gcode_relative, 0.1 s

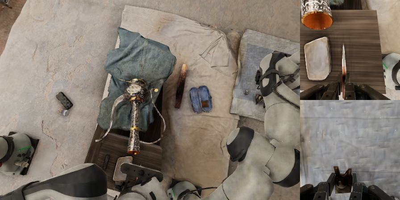R 723 -740 59, -1 0 -100, 1 -100 0, 35. L 84 -210 370, -1 1 -100, 2 -100 -1, 9. Camera 277 -207 1045, 16 5 -99, 27 -96 0

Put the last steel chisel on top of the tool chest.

T1 G91 G1 X0.2 Y0.0 Z-4.4 A0.0 B0.0 C0.0 S0.0
T2 G91 G1 X-0.1 Y0.1 Z-4.1 A0.0 B0.0 C0.0 S0.0
